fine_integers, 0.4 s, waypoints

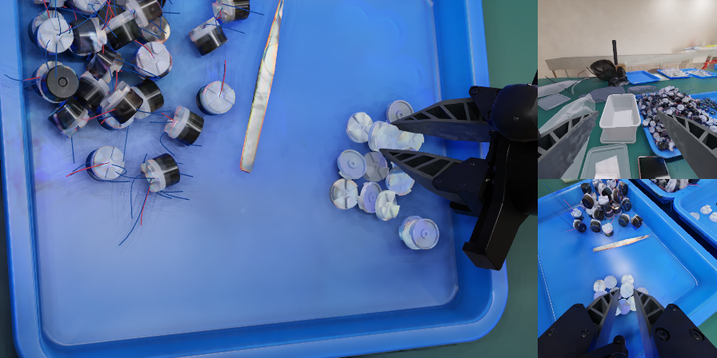R 245 -226 25, 23 45 -86, 87 -50 -3, 18. L 360 208 197, 96 -10 -26, -11 -99 -2, 83. Camera 157 207 726, 8 -43 -90, -3 -90 43
24465,-22608,2499,-24108,-13857,-6291,1803,35989,20829,19737,24526,-1545,18726,8260

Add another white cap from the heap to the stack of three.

23746,-22723,4697,-25496,-14680,-3902,476,35989,20828,19737,24526,-1545,18726,8260
